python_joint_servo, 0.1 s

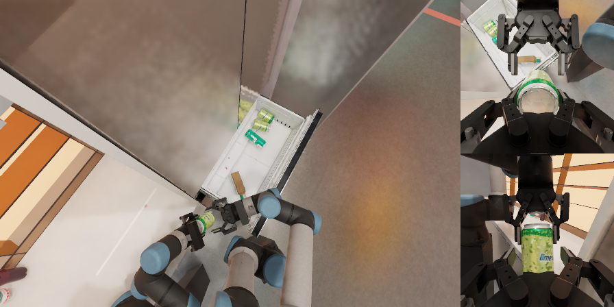R joints -230 -106 142 -52 -43 181, 285 -99 463, 15 97 -19, 97 -11 20, 77. L joints -242 -110 138 -145 -95 36, 289 -52 467, 13 -44 -89, -97 11 -20, 63. Camera 233 -170 1432, 27 -13 -95, -46 -89 0
right.servo_j([-4.020, -1.851, 2.477, -0.906, -0.744, 3.151])
right.gripper.move(0.077)
left.servo_j([-4.224, -1.916, 2.401, -2.524, -1.659, 0.628])
left.gripper.move(0.063)

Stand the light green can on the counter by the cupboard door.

right.servo_j([-4.022, -1.852, 2.477, -0.904, -0.748, 3.149])
left.servo_j([-4.208, -1.920, 2.401, -2.505, -1.654, 0.624])
left.gripper.move(0.048)
